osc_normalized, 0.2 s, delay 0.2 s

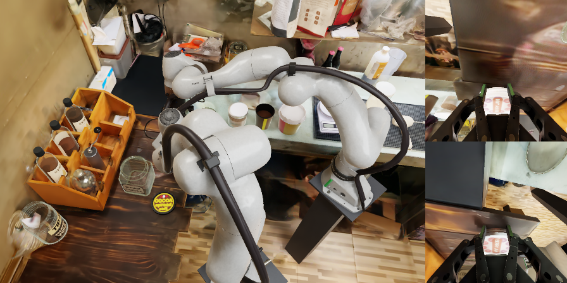R 608 114 129, -20 15 -97, -57 -82 -1, 50. L 494 197 128, 20 -14 -97, 58 82 0, 50. Camera -187 540 1253, 46 -36 -82, -61 -79 0

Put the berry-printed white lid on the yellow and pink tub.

[0.023, -0.060, 0.100, -0.011, -0.001, -0.040, -0.17, 0.041, -0.050, 0.095, 0.001, 0.000, -0.039, -0.17]
